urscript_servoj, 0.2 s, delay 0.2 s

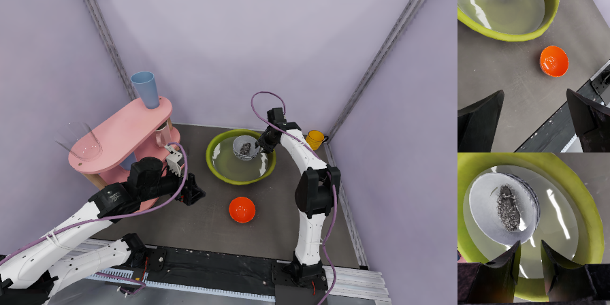R joints 15 121 112 -50 0 46, 492 -148 146, 49 14 -86, -42 -83 -37, 28. L joints -39 49 51 -31 8 -19, 204 103 239, 59 -65 -49, -54 -76 35, 88. Camera -87 -35 827, 62 4 -79, 9 -100 2
servoj([0.2693, 2.1061, 1.9634, -0.8729, 0.0030, 0.8089]) # right
rq_move(174) # right
servoj([-0.6778, 0.8544, 0.8830, -0.5399, 0.1313, -0.3306]) # left
rq_move(2) # left

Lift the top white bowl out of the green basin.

servoj([0.2568, 2.1417, 2.0328, -0.9173, 0.0003, 0.8318]) # right
rq_move(176) # right
